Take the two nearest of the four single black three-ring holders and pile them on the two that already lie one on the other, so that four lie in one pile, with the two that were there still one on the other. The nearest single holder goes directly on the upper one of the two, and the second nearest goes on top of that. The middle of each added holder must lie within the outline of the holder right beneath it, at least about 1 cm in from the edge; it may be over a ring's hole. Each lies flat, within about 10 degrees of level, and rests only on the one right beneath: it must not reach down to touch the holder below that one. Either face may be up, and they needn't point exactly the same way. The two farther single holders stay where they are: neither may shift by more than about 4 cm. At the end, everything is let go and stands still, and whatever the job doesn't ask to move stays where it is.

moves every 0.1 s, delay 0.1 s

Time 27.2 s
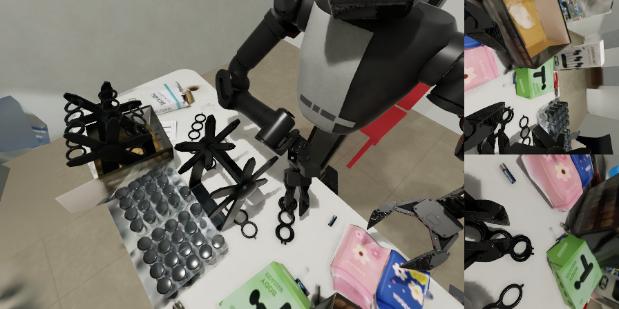C555 R558684313505572431400500493023e504624422 L590642277428557461454503589092e681604372

R510491510485498498500
R509497509491499498500
R508498510491499499500
R508491506485499499500
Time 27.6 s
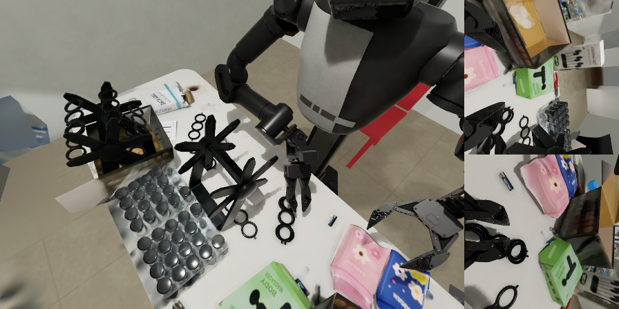C555 R561680315507557419400500491023e503624432 L590642277428557461454503589092e681604372

R507499510491499499500
R504505508
hold
hold
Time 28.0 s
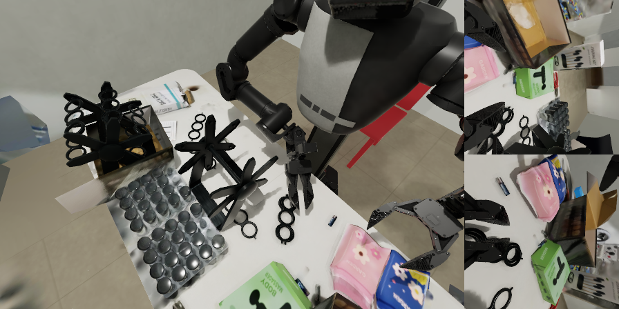C555 R563679317509548413401500490023e504624437 L590642277428557461454503589092e681604372

hold
R498502503e498498503
R492505513501499501500e492493510
R485510527502497502500e485484520
R477510539502496501500e479476529
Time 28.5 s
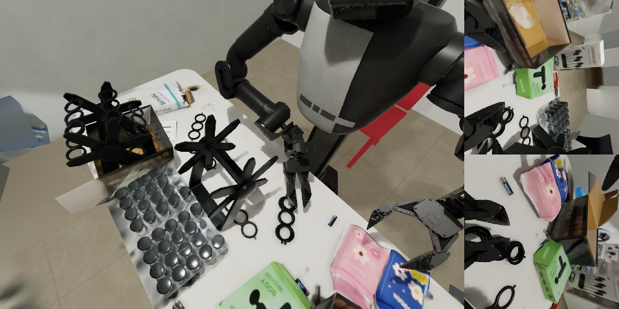C555 R561680320509549413401499489023e501621441 L590642277428557461454503589092e681604372

R472510550503496501500e477467536
R468508558504497502500e478460541
R468503563505498501500e481454543
R469497565505499500500e486448545
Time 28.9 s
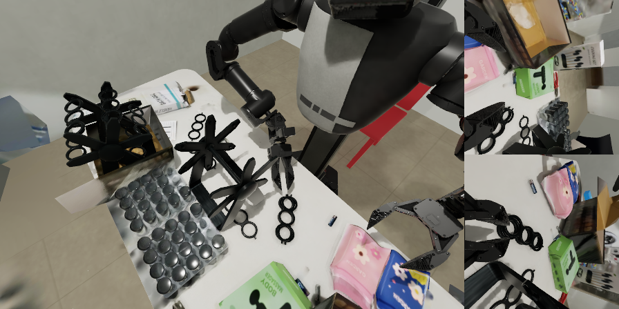C555 R551683337513552415401498484023e494610453 L590642277428557461454503589092e681604372

R470490564504500499500e492444544
R473484560504501498500e498444541
R477481553503502498500e505446537
R482478543502502498500e509452531
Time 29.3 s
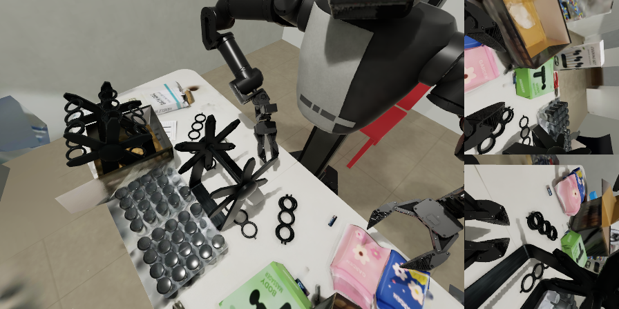C555 R538678365514556419401501484023e490586472 L590642277428557461454503589092e681604372

R486481534502503499500e511460525
R490483524501503499500e510470517
R496489514e506482510
R498496506e503493504
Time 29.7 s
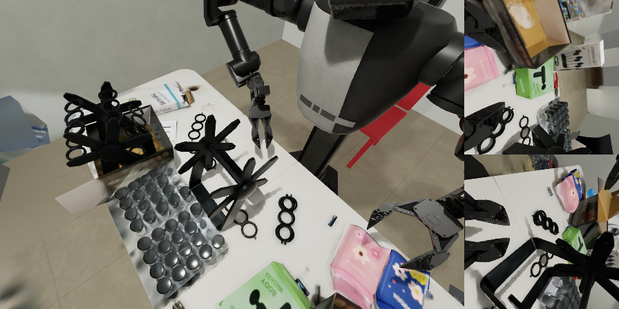C555 R533671378512558419401503487023e494572481 L590642277428557461454503589092e681604372

hold
hold
hold
hold
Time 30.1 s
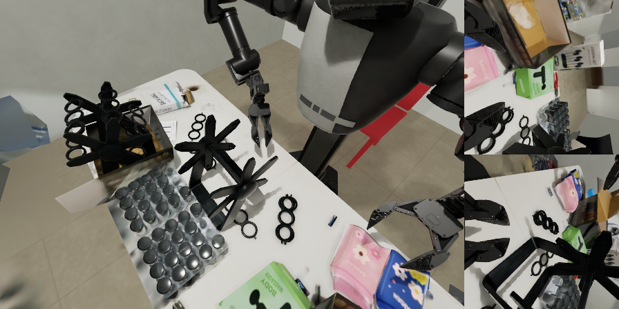C555 R532670379512558419401504487023e494570482 L590642277428557461454503589092e681604372

R498501501e500500500
R492505504501499502500e501498501
R482511509502497504500e501495502
R472515514503495505500e503492503
R461518519505495507500e504491505
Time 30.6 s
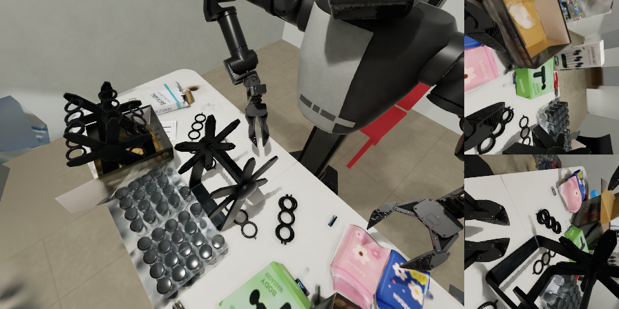C555 R528673381514559421401501484023e495569483 L590642277428557461454503589092e681604372

R452520523506496508500e506490507
R444519527506496508500e509491508
R438517531507496508500e511493510
R434513534507498508500e513495511
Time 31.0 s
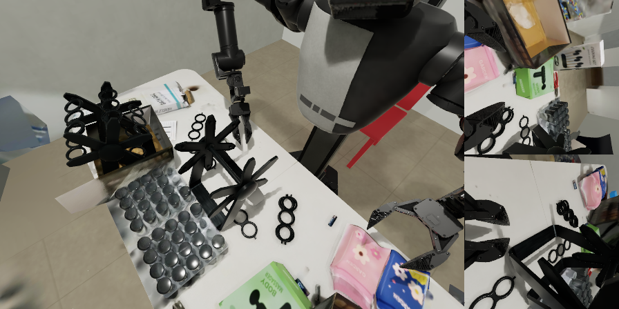C555 R513680390514566426403495477023e497565485 L590642277428557461454503589092e681604372

R433509537507499507500e515498512
R435507541507501505500e517502512
R438503541506502504500e518507512
R446501540505503502500e518511511
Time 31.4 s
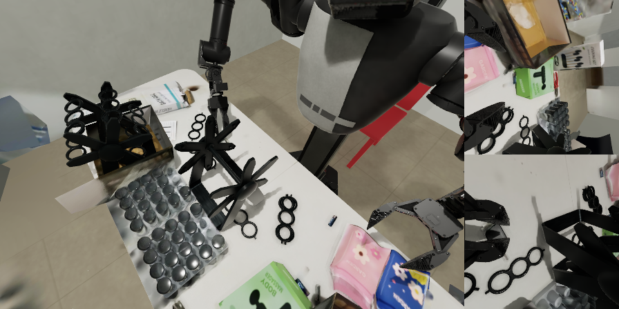C555 R486685408511575435404490473023e504565490 L590642277428557461454503589092e681604372

R454500537503503501500e517515510
R462500533502504499500e516519507
R470501529501504497500e515521505
R478501522500503497500e512522503
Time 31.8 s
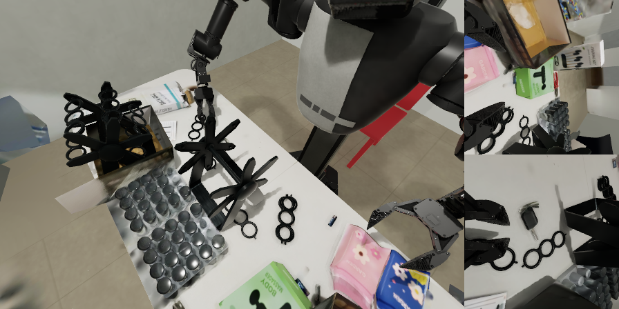C555 R470685423510578439403493475023e511570494 L590642277428557461454503589092e681604372

R484502517499503497500e510521501
R489502512499502496500e507519500
R492502508499502497500e505516499
R494501504498501498500e503512498
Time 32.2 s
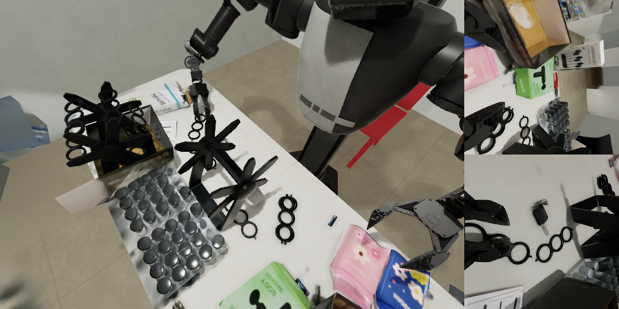C555 R465686430513578438403499478023e514578494 L590642277428557461454503589092e681604372

R497501503e502508499
R498501501e501503500
hold
hold
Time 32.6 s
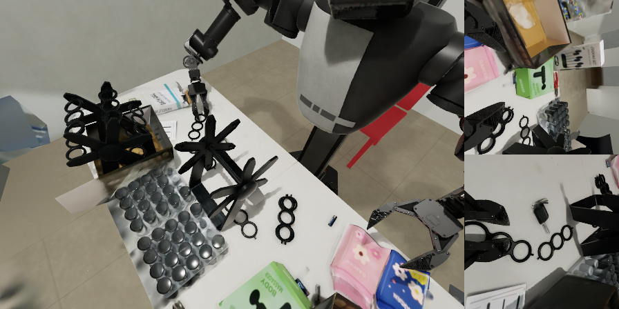C555 R464686431514576437402500478023e515581494 L590642277428557461454503589092e681604372

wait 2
R498506501
R498511502
R497514503
R497514502
